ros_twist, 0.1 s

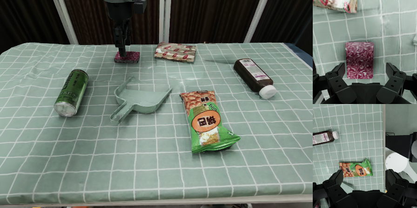R 330 -245 321, 1 1 -100, -100 0 -1, 85. L 668 123 52, -1 0 -100, -100 3 1, 77. Camera 109 -10 351, 69 3 -72, 4 -100 0

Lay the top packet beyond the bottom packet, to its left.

right_twist: {linear: {x: 0.000, y: 0.000, z: 0.000}, angular: {x: 0.00, y: 0.00, z: 0.00}}
right_gripper: {position: 0.085}
left_twist: {linear: {x: -0.002, y: -0.002, z: -0.029}, angular: {x: 0.00, y: 0.00, z: 0.00}}
left_gripper: {position: 0.077}
